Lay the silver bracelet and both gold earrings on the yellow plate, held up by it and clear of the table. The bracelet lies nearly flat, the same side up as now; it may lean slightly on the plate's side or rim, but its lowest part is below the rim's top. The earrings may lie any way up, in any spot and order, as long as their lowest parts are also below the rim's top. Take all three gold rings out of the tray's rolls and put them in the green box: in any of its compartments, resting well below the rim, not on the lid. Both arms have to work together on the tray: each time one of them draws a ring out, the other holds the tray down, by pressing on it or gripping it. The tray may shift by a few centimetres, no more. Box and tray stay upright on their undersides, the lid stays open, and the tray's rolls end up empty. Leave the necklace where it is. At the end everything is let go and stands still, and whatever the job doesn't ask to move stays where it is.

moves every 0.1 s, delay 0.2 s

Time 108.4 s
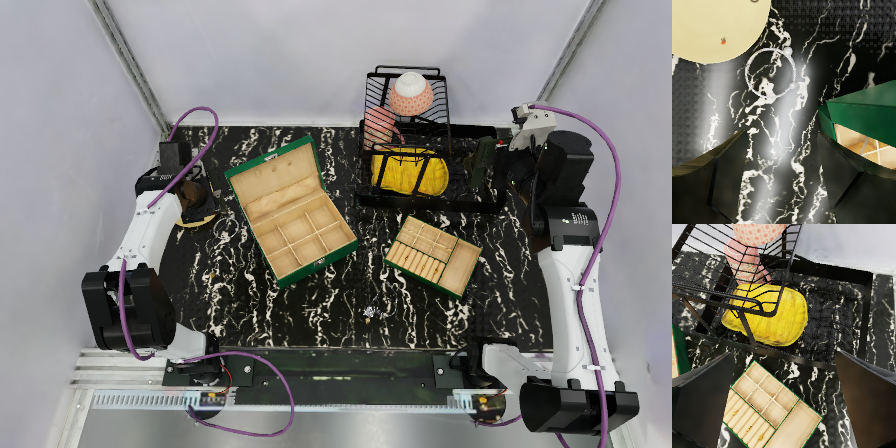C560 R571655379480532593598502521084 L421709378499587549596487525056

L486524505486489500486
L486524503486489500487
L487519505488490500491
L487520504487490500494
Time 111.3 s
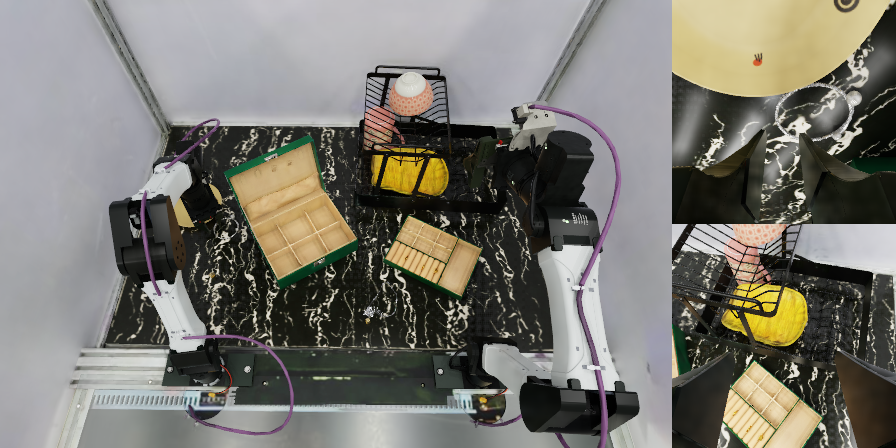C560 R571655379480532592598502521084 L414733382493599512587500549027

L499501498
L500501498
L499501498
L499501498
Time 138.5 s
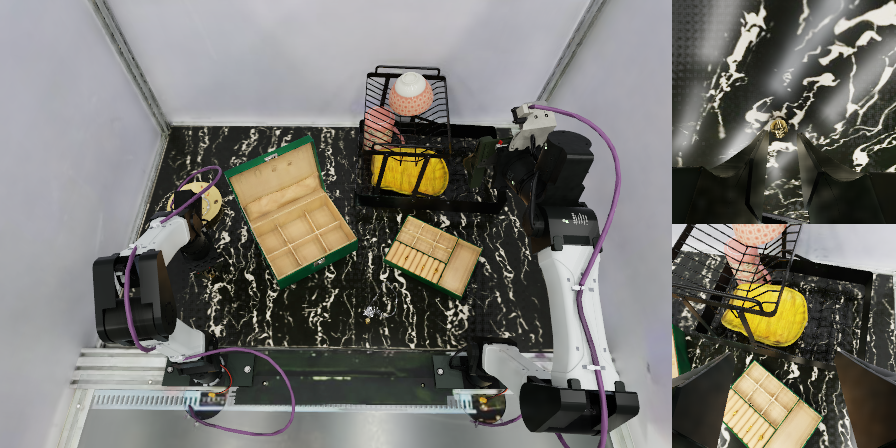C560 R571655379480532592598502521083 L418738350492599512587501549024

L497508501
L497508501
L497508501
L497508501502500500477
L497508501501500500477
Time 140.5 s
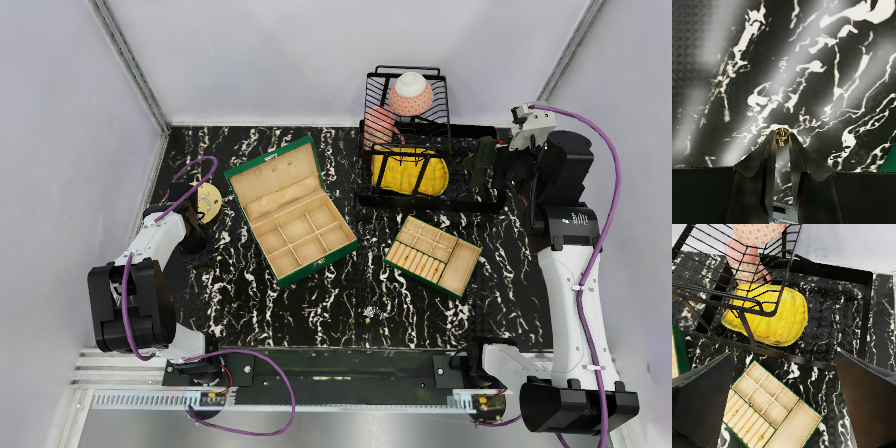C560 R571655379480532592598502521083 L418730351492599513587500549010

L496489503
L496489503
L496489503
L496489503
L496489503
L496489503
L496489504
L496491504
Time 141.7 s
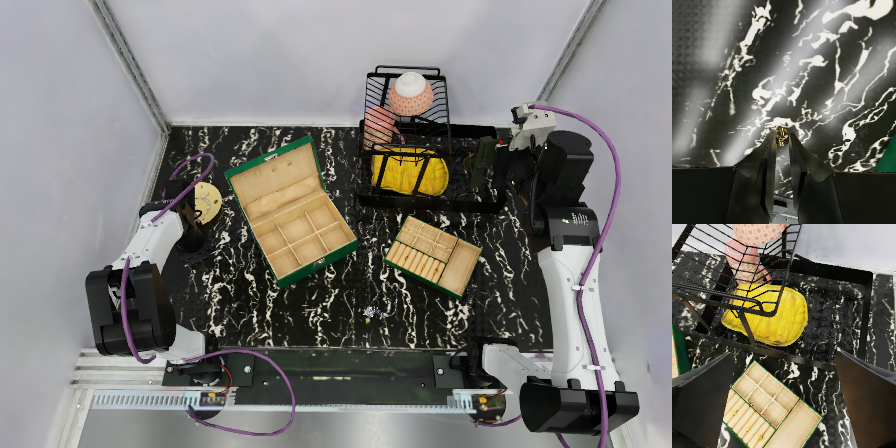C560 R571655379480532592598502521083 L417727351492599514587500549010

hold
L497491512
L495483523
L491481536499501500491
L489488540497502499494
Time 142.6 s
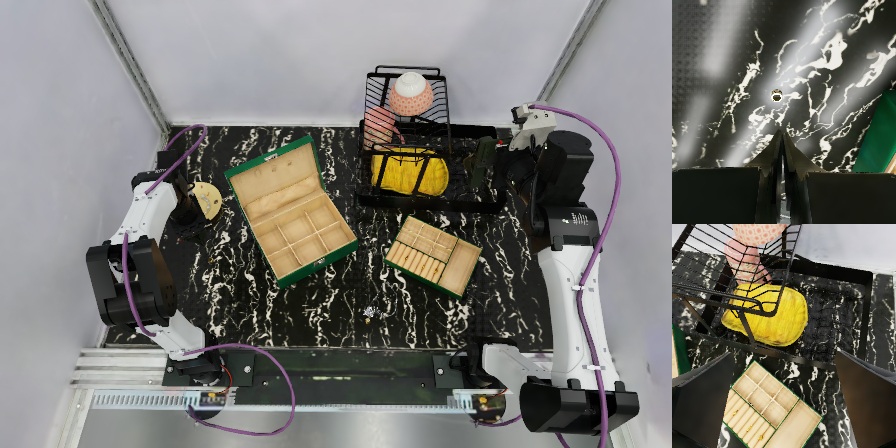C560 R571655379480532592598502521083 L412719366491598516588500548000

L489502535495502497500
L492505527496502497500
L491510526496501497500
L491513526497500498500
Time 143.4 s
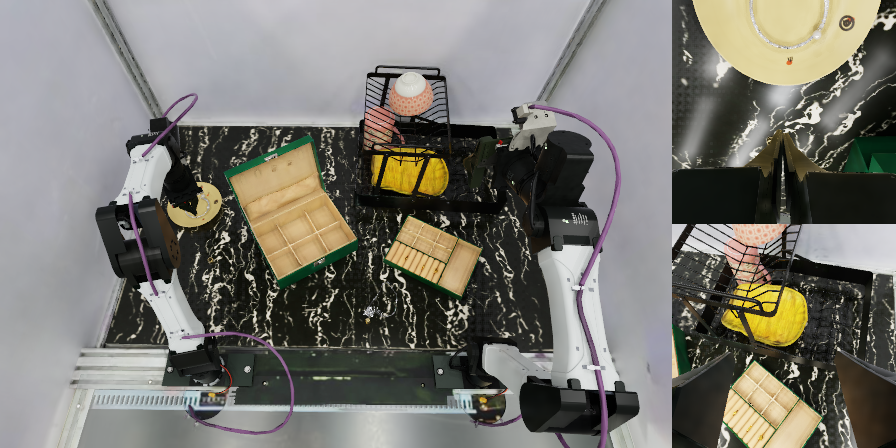C560 R571655379480532592598502521083 L404718387491598515588501547000

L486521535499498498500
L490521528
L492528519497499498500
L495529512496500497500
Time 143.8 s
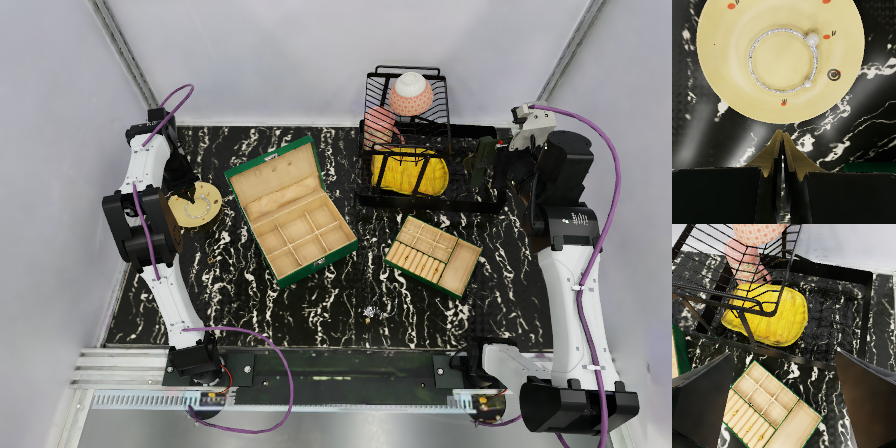C560 R571655379480532592598502521083 L400721398490598516587501549000

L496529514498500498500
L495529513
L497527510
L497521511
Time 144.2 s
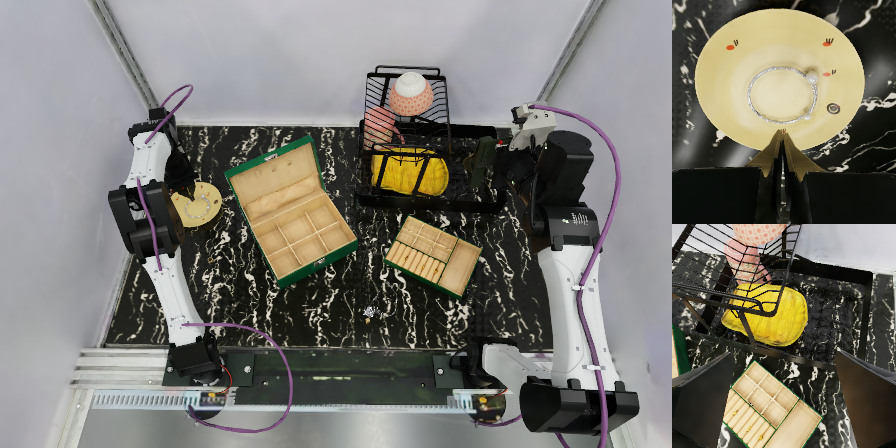C560 R571655379480532592598502521083 L397727402490599514587502549000

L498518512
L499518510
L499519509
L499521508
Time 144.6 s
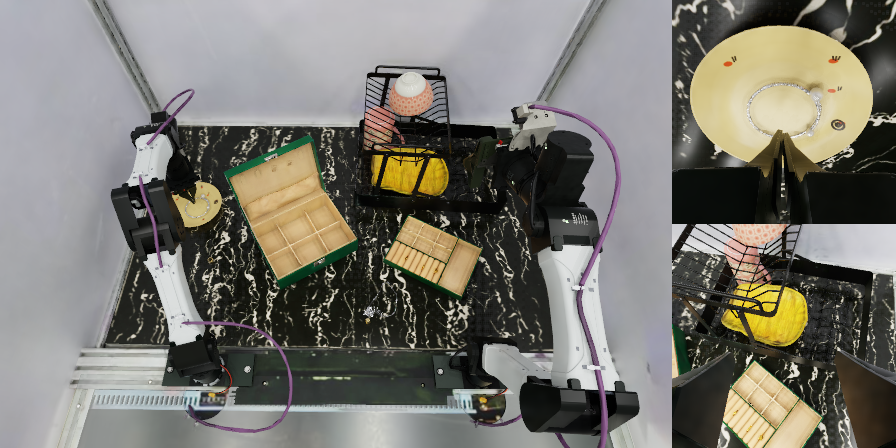C560 R571655379480532592598502521083 L396731403491599513587502550000

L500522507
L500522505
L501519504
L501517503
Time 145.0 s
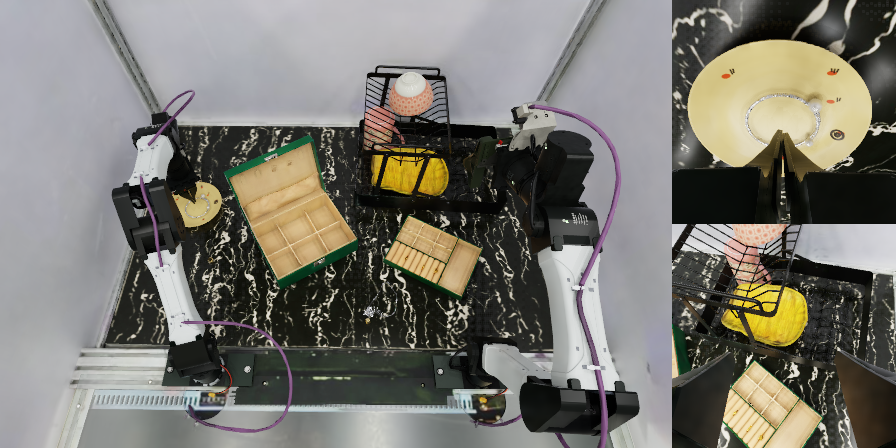C560 R571655379480532592598502521083 L396733405490599514587502550000

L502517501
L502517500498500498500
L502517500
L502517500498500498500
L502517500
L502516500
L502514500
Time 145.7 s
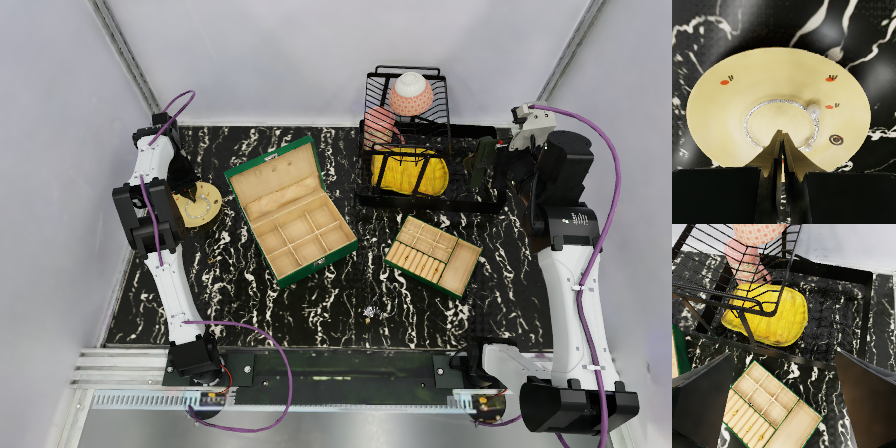C560 R571655379480532592598502521083 L396734406490598515587501550000

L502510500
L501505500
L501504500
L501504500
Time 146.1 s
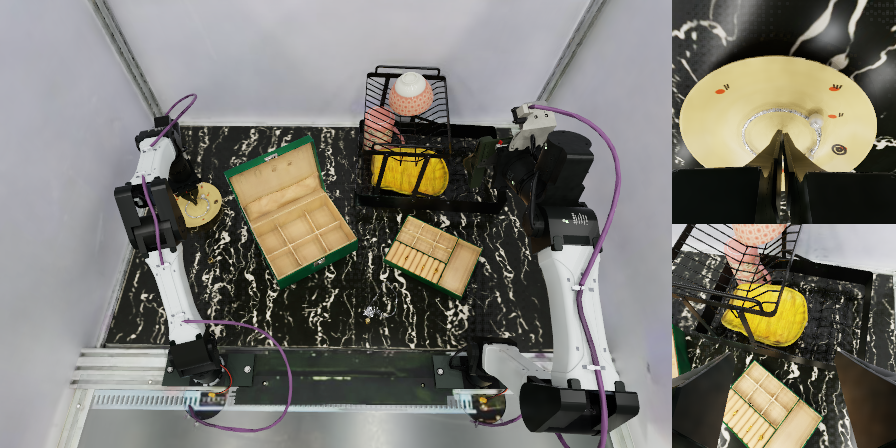C560 R571655379480532592598502521083 L396736406490599513587502549000

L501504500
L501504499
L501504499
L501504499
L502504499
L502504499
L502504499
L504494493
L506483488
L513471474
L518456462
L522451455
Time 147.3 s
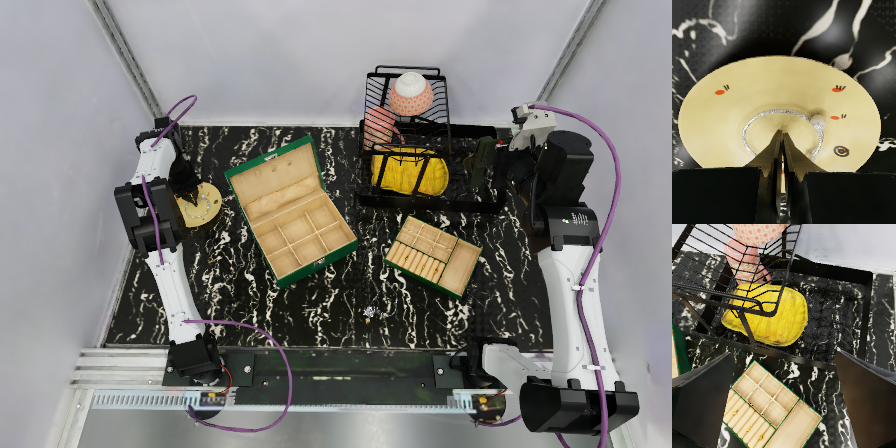C560 R571655379480532592598502521083 L396737404491599512587502550000

L523452458504500500500
L522465463504500499500
L524481464502500499514
L526490462501500499508
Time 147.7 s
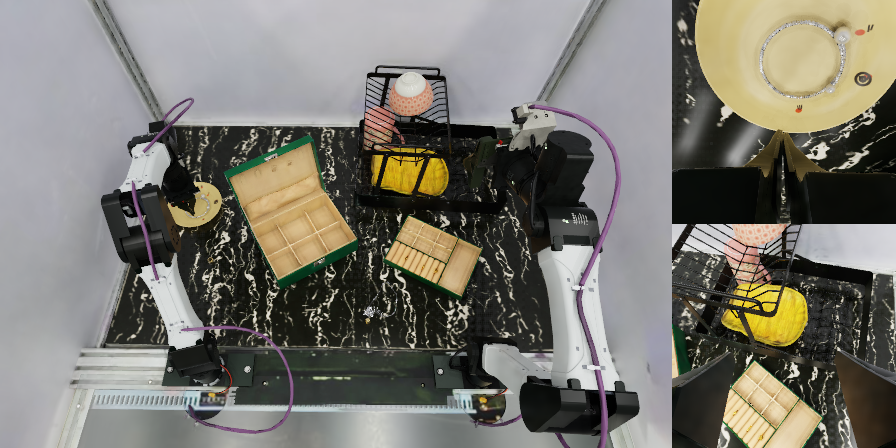C560 R571655379480532592598502521083 L400727390491599511587503550000

L526491463502500499508
L525490465504499500510
L524491467506499501513
L523495467506499501509
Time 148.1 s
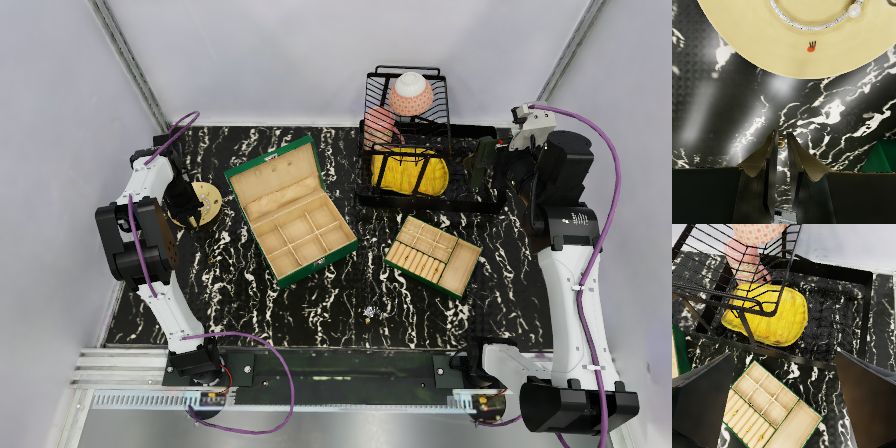C560 R571655379480532592598502521083 L406726377492599507587503549009

L519502471505499501507
L515506479505499500506
L511509485505499500505
L510509489504499500500
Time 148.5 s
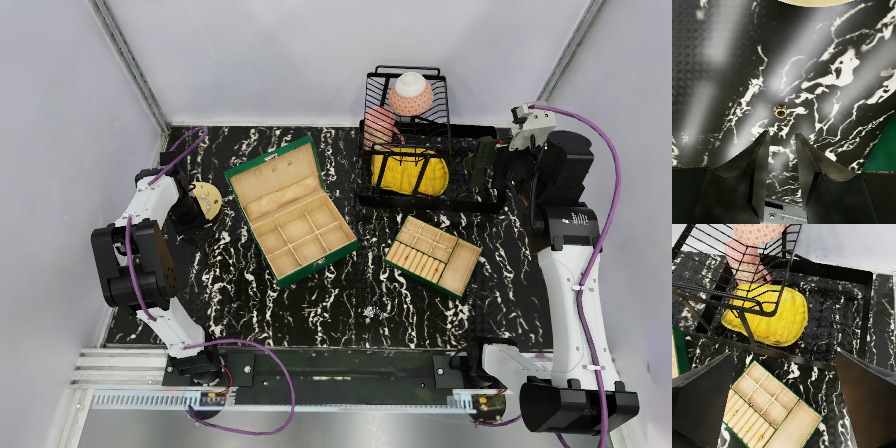C560 R571655379480532592598502521083 L411726366492599510587502548024

L509506492504499500500
L508501496505499501500
L507501499504499501500
L506502500504499501500
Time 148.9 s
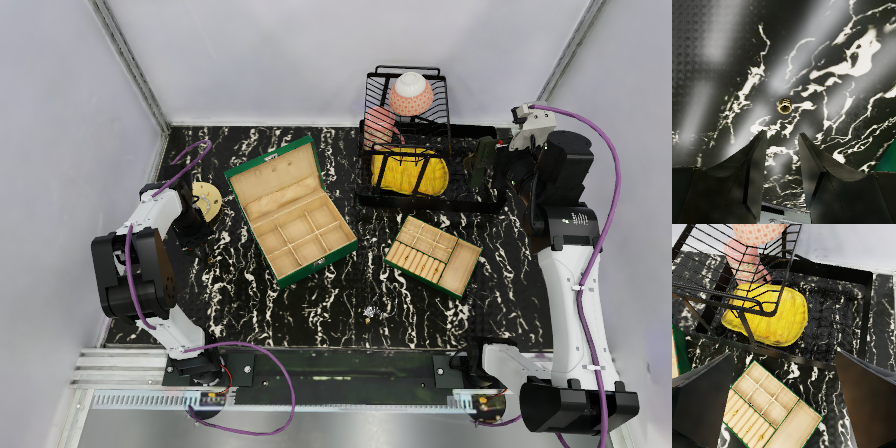C560 R571655379480532592598502521083 L413730361492599510587502549026

L505504500503499500500
L504506498
L504506498
L504504499
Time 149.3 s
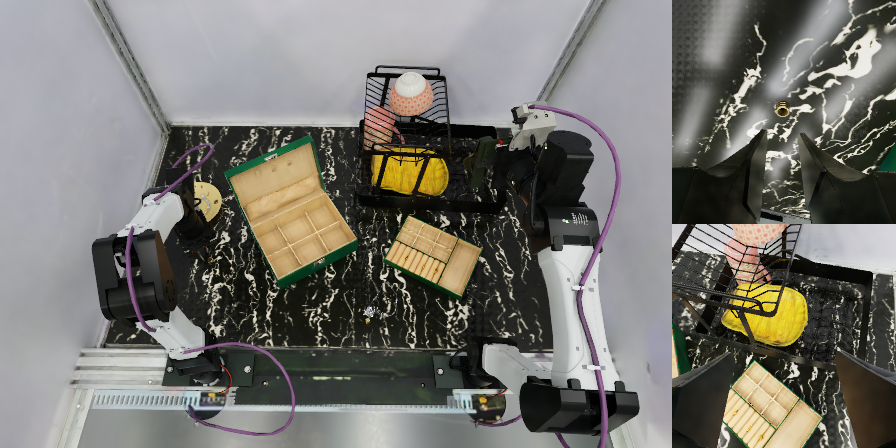C560 R571655379480532592598502521083 L414732361492599512587501549026

L504502499
L504500499
L504500499
L504499498
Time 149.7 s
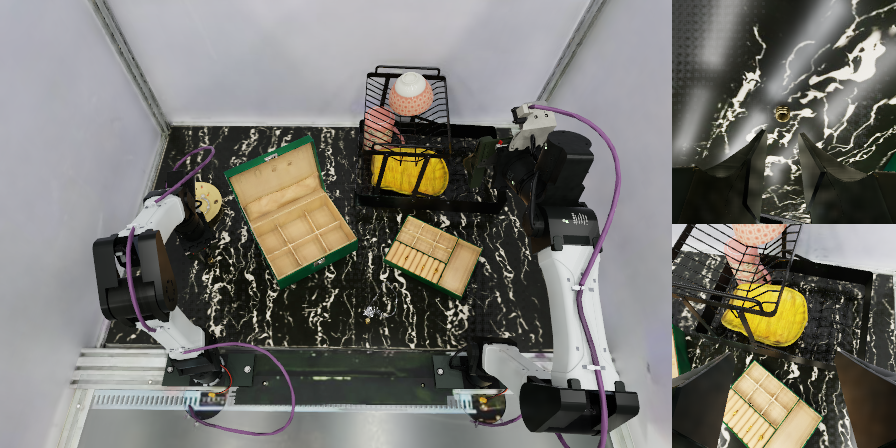C560 R571655379480532592598502521083 L414733361492599512587501549026

L504499498
L504499498
L504499497
L504499498
L504499497
L504499498
L504499498
L504499497
L504499497
L501505501
L499510504
L499514503
L501517501
L501516498
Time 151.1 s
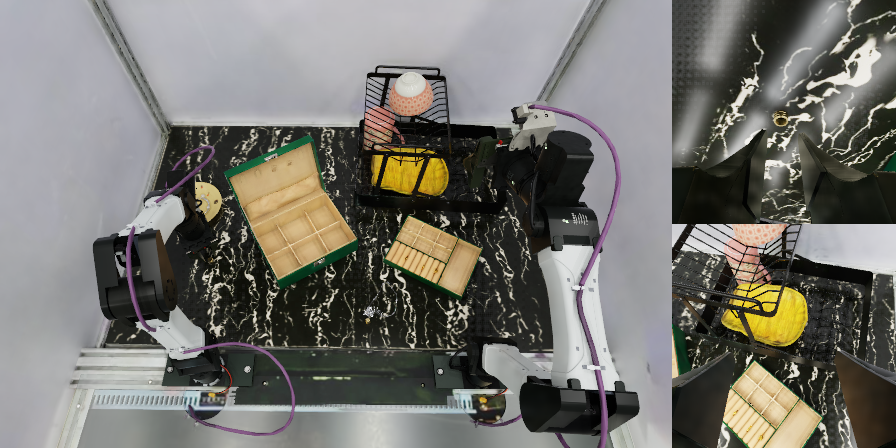C560 R571655379480532592598502521083 L413734362492599514587500549026

L501515498
L501512499
L501511498
L502507498
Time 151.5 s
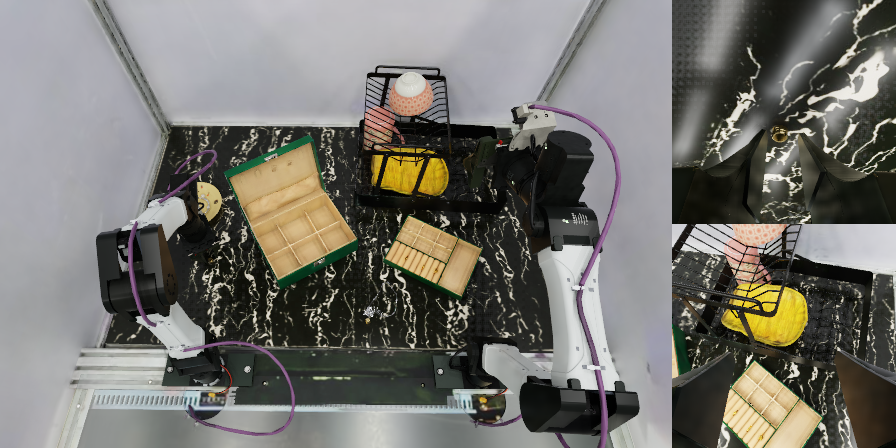C560 R571655379480532592598502521083 L413738362492599514587501549026

L502506498
L502506498500500500474
L502506498500500500474
L501506496499500500484
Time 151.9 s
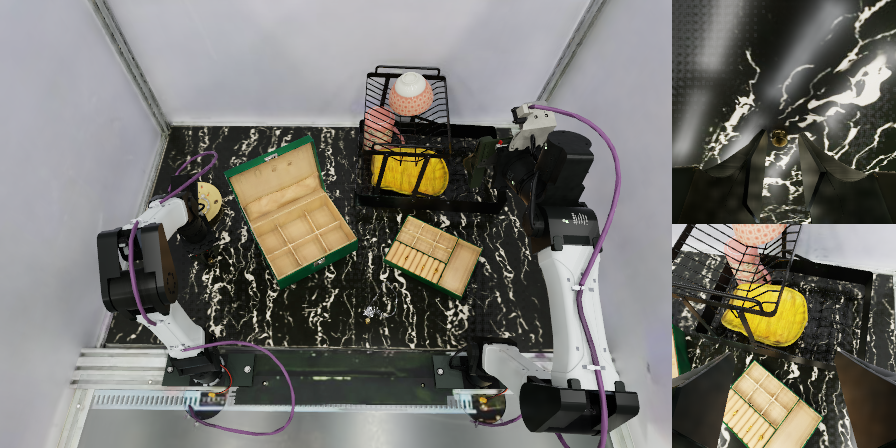C560 R571655379480532592598502521083 L413739362492599514587500549021

L501506495499500501488
L501506495499500501488
L501506495499500501488
L501498495
L501490495
L501480495
L500470495
L500463497
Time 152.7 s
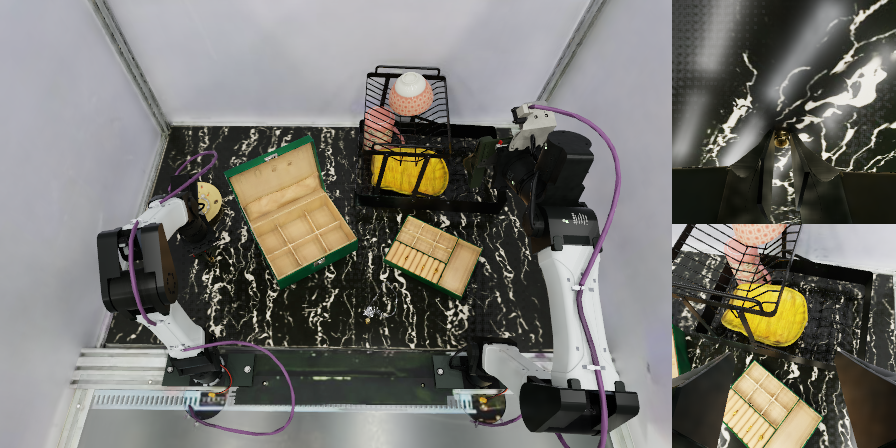C560 R571655379480532592598502521083 L414739363492599514587500549013

L499458502
L500466502
L500477499
L500485497
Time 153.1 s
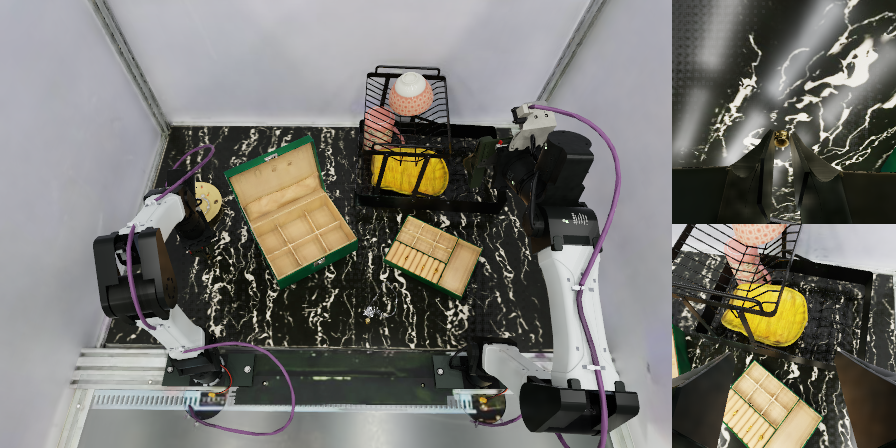C560 R571655379480532592598502521083 L414732362493599513587500549013

L500487498
L500487500
L500487502
L499487502
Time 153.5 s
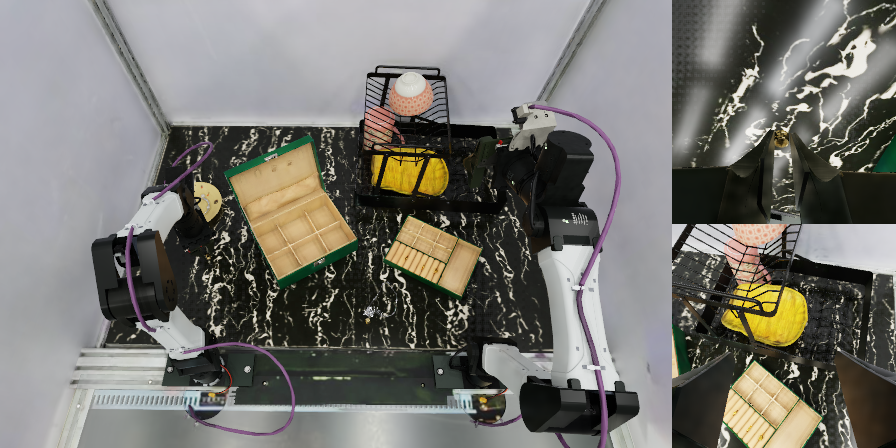C560 R571655379480532592598502521083 L414731361493599512587500549013

L499487502
L499487503
L499487503
L500487503
L500487503
L499487503
L497478510
L495469517
L491464530501500500490
L488469535498500499490
L487478531494500498490
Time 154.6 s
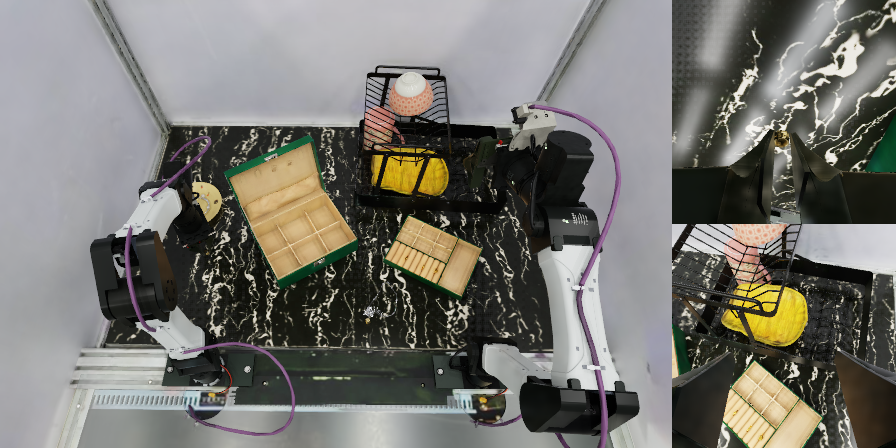C560 R571655379480532592598502521083 L413726365492599514587500549013

L486487528493500498490
L486490528494501498490
L486491529496501498490
L485497531
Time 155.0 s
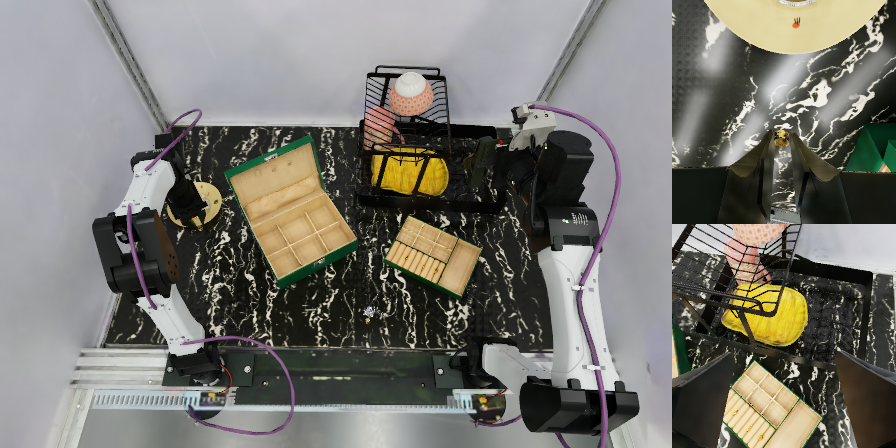C560 R571655379480532592598502521083 L408721378492599513587500550013

L484501531499501500490
L485503530
L486508530500501500490
L485510532501501500490
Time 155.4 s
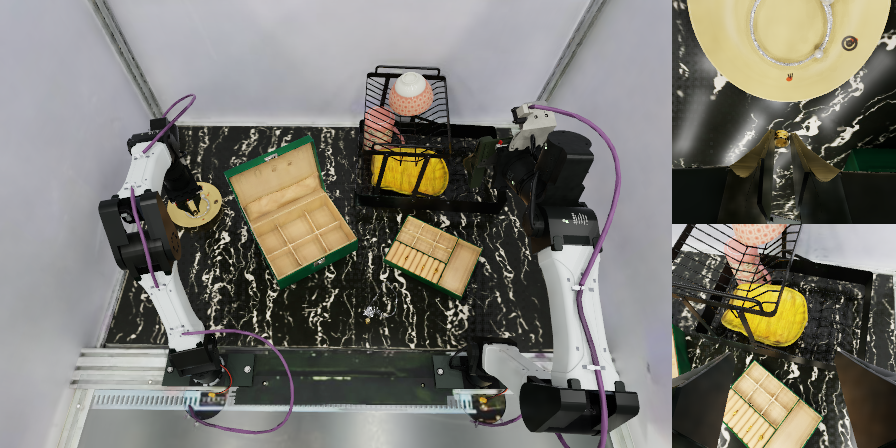C560 R571655379480532592598502521083 L403722390492599512587501550013

L485512530
L488514523
L492513516
L495511511
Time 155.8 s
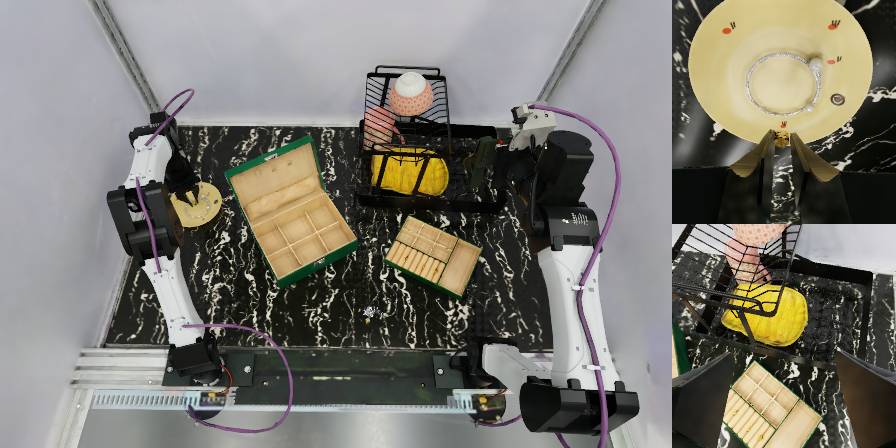C560 R571655379480532592598502521083 L398728400492599513587501550013

L496507511
L496505512
L496502511503500501490
L496501509503500501490
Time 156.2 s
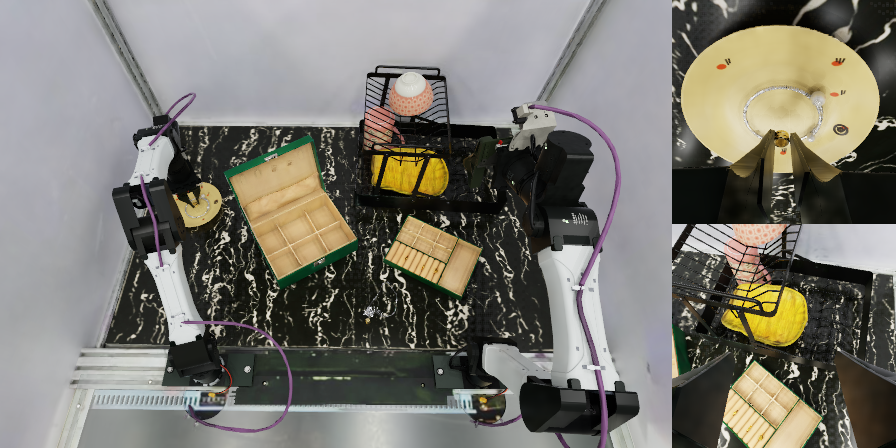C560 R571655379480532592598502521083 L397734403492599510587502549013

L497500509503500501490
L497502507
L498505506
L498506505
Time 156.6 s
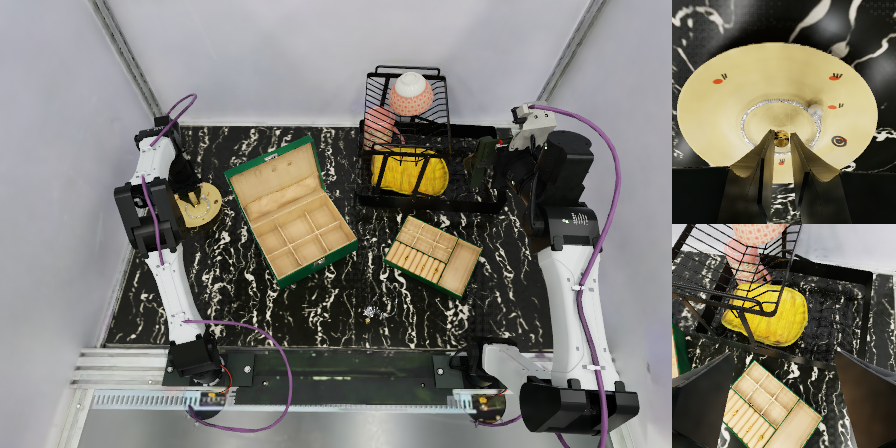C560 R571655379480532592598502521083 L397736404492599512587501549013

L499504503
L499502502
hold
hold
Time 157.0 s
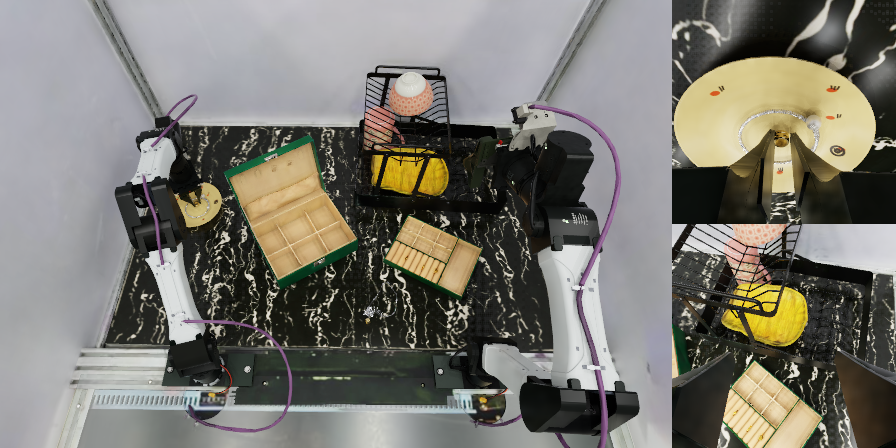C560 R571655379480532592598502521083 L396737406491599513587501549013

hold
L500501499500500499514
L500501499500500499512
L499500499500500499511
hold
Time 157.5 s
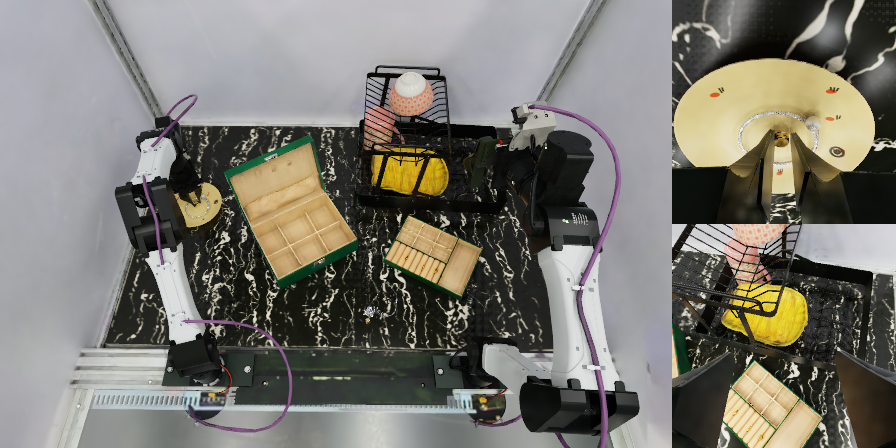C560 R571655379480532592598502521083 L396737406491599513587501549019

hold
hold
L501486498
L502473497
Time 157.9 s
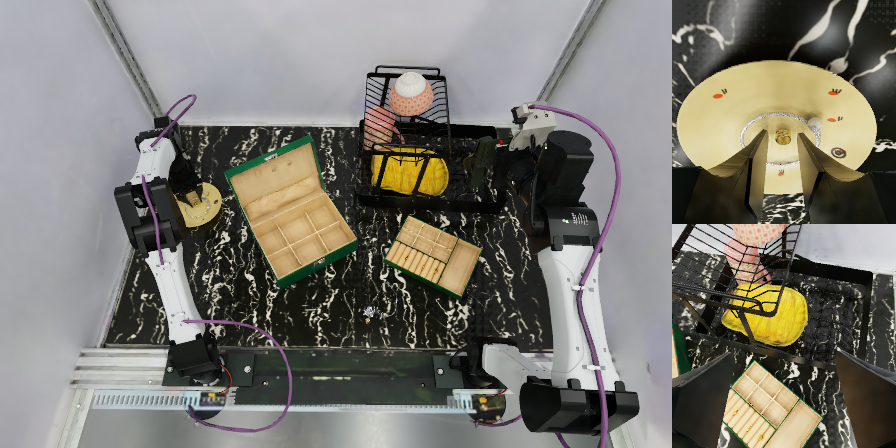C560 R571655379480532592598502521083 L396737406491599513587501550024

L511461481
L519452467
L526454456501499500500
L529453456503498501500
L531459464506498501500
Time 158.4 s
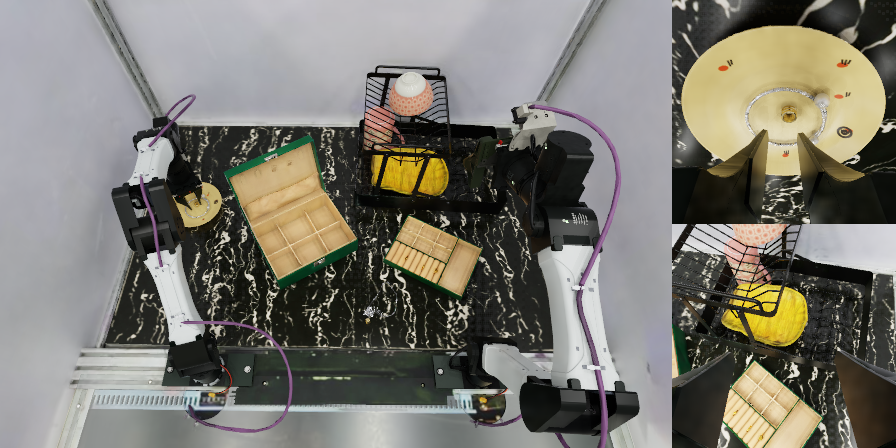C560 R571655379480532592598502521083 L397733399492599509587502550024

L525473478505498501500
L524481478504498501500
L523482477504497501500
L527480467503497501500
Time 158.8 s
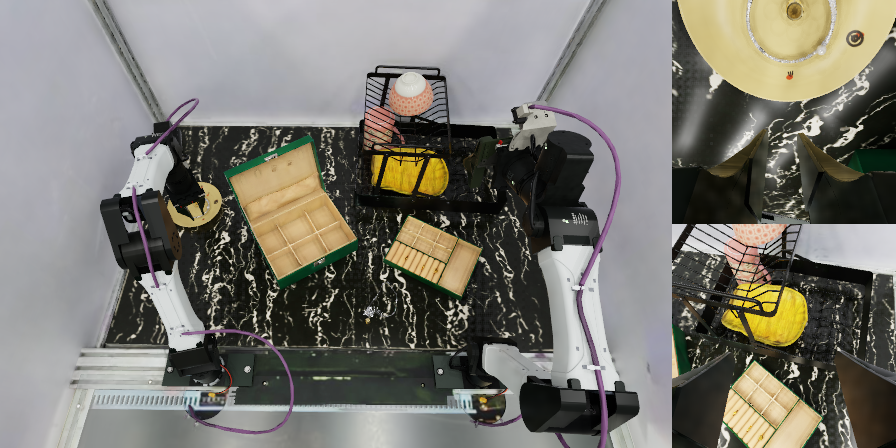C560 R571655379480532592598502521083 L405724387493599510587501550024

L522477476505497501500
L521474478506497502500
L521478475505496502500
L526481465503496502500
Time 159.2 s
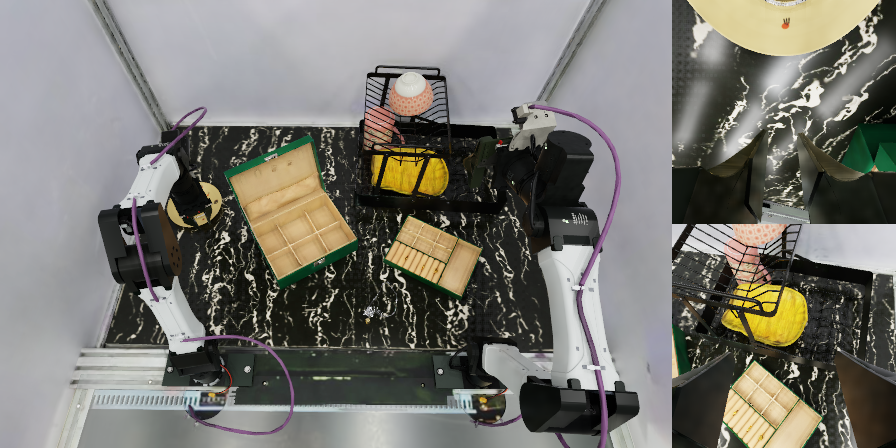C560 R571655379480532592598502521083 L411721378493599510586501550024

L521483473503497502500
L522482474503497502500
L523484471502496502500
L528486462500496501500
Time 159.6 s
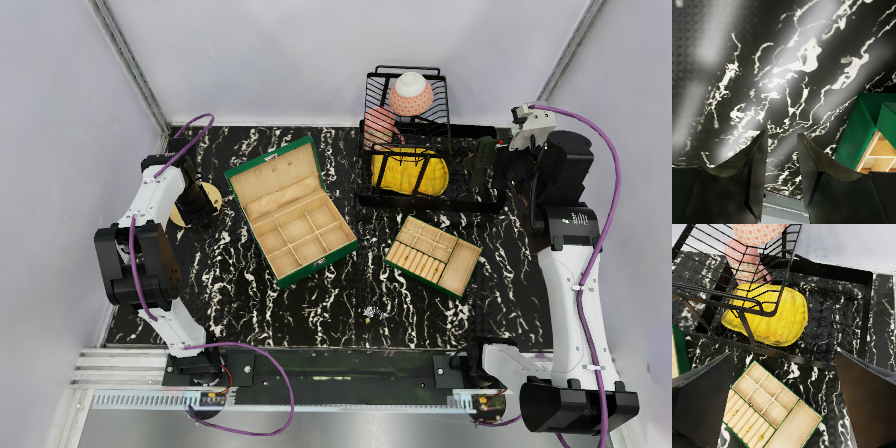C560 R571655379480532592598502521083 L418717370493599512586500551024

L523487469500496501500
L523486470501496501500
L525489469500495502500
L531492462499495502500
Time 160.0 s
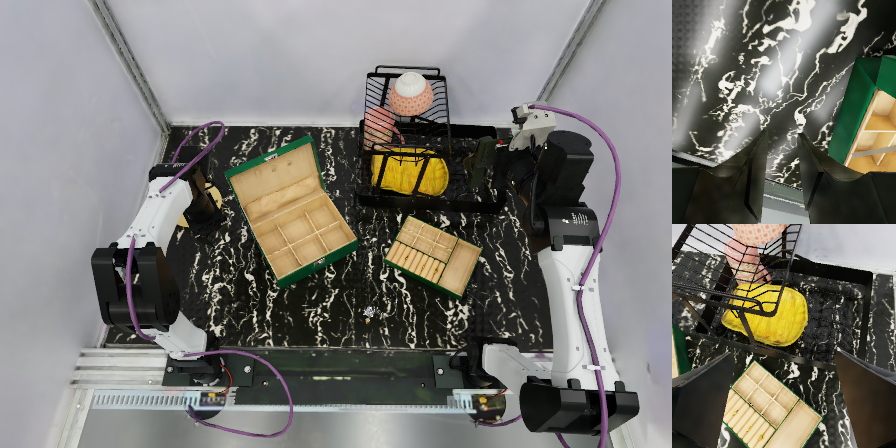C560 R571655379480532592598502521083 L425714362493599513585499552024

L524491469500496502500
L524491470500495501500
L525494470500495502500
L531496466499496502500
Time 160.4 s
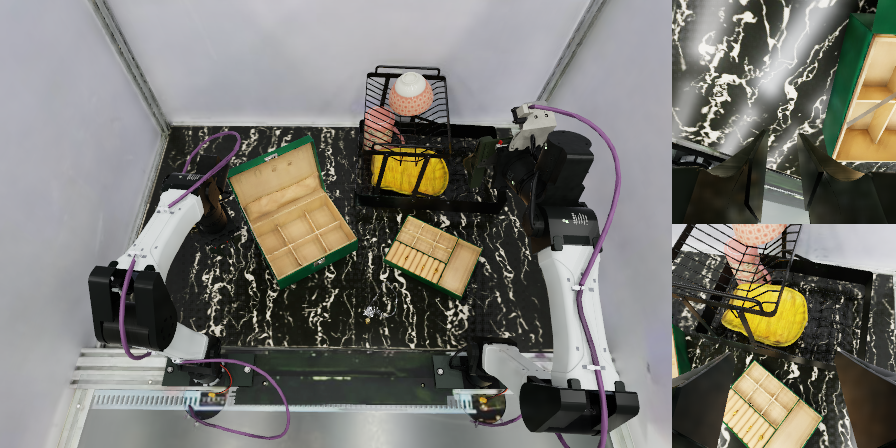C560 R571655379480532592598502521083 L434713354493599514586499552024

L525496471499497502500
L524496474500499502500
L526498474500502502500
L532500471500506503500
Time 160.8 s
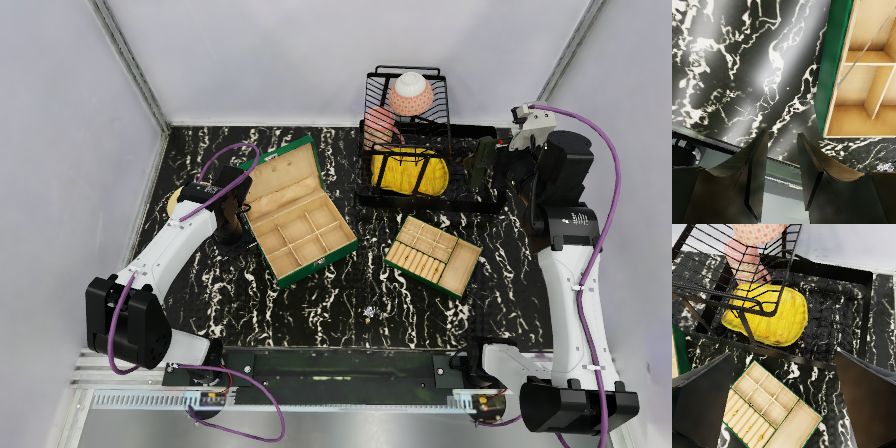C560 R571655379480532592598502521083 L444712347493599514586498551024

L525499475500505502500
L524500478500504502500
L525501479500505502500
L533503477500507503500
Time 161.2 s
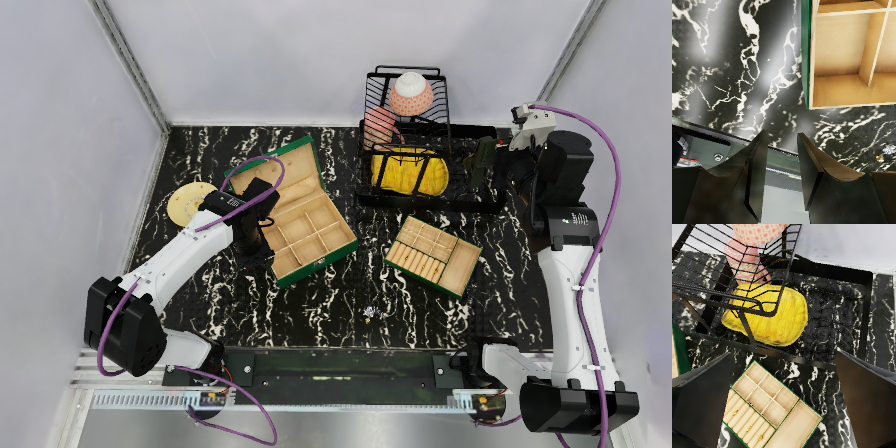C560 R571655379480532592598502521083 L454712341495599515590499543024

L526503481500506503500
L526505485500505503500
L529505489501505502500
L537505488502507502500
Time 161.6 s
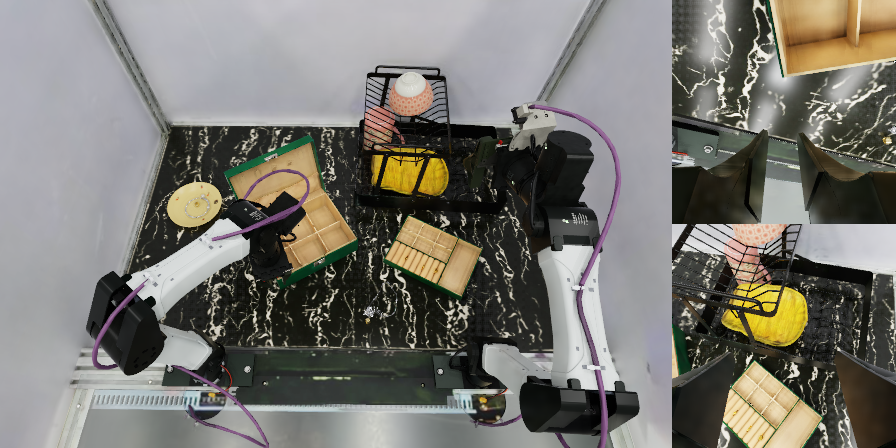C560 R571655379480532592598502521083 L464714335496599514594499533024

L532502492503506501500
L535500497504505499500
L537499499505505498500
L544501497505508498500
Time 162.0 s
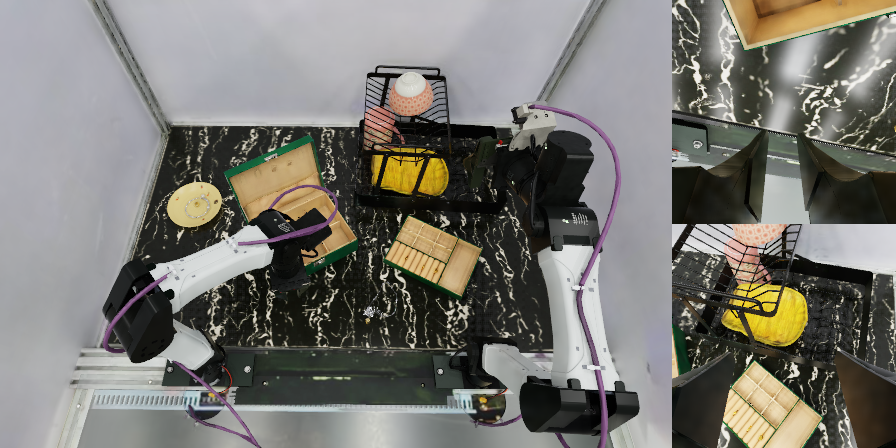C560 R571655379480532592598502521083 L473718329494599512597503523024

L537500496504507499500
L537500497504507498500
L539500497504507498500
L546501494504509498500
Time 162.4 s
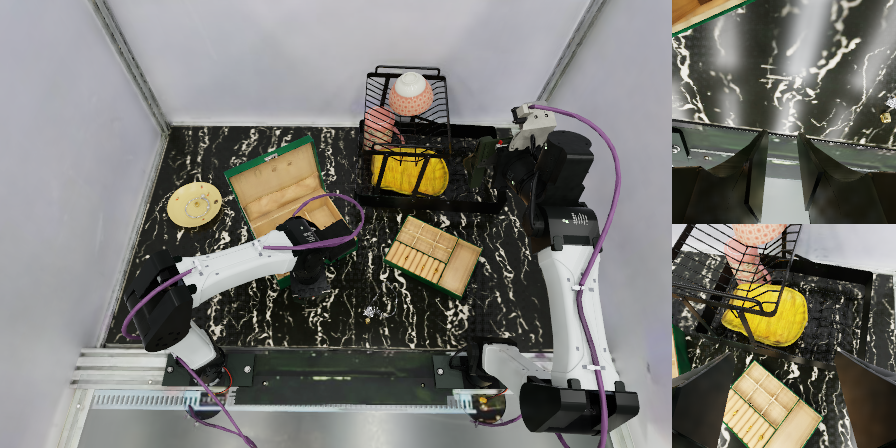C560 R571655379480532592598502521083 L483720327495599513599503514024

L538501495504507498500
L537501495504507498500
L538500495504507498500
L546500493504509498500
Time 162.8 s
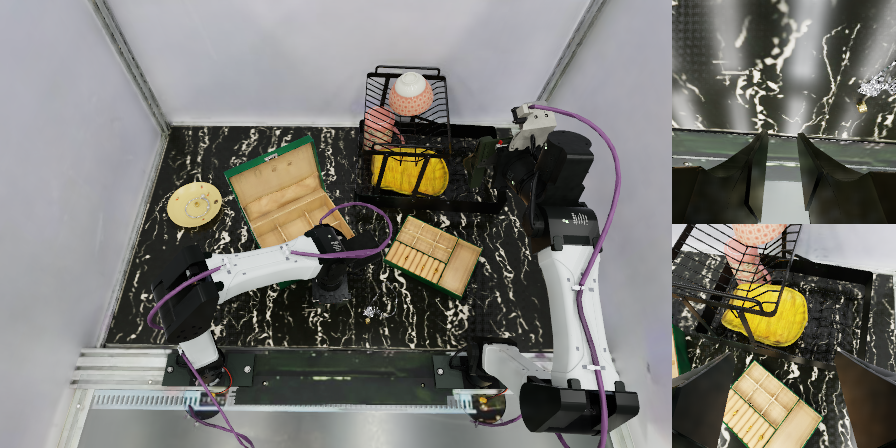C560 R571655379480532592598502521083 L494723324497599513600502504024

L537500493503508499500
L532504494503508499500
L527505497503508499500
L528505497503508499500
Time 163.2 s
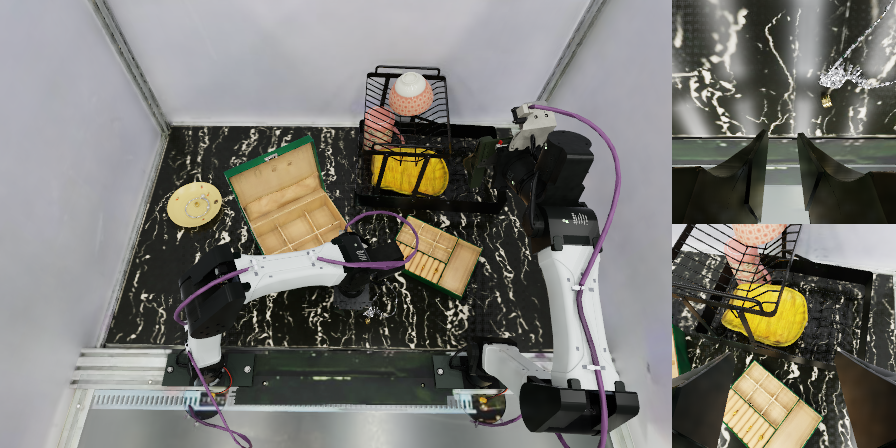C560 R571655379480532592598502521083 L505725322499599514600502496024

L527505497503509499500
L523503497503508499500
L517499499503506498500
L513499500503505498500
